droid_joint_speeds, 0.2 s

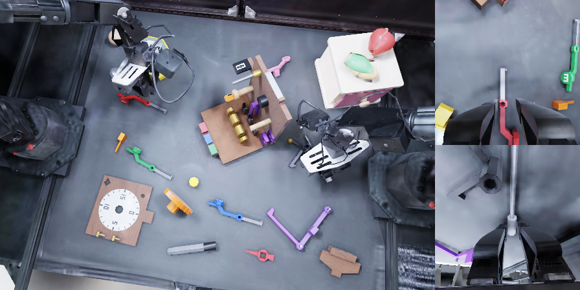R joints -14 -3 52 15 53 35, -2 -267 16, -25 -15 -96, 51 -86 0, 12. L joints 42 5 33 -24 62 69, 135 200 60, -37 -15 -92, -90 28 32, 18. Camera -128 -18 718, 23 4 -97, 13 -99 -1

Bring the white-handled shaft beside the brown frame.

[0.06, -0.42, -0.07, -0.14, 0.45, 0.25, 1.00, 0.00, 0.00, 0.00, 0.00, 0.00, 0.00, 0.73]
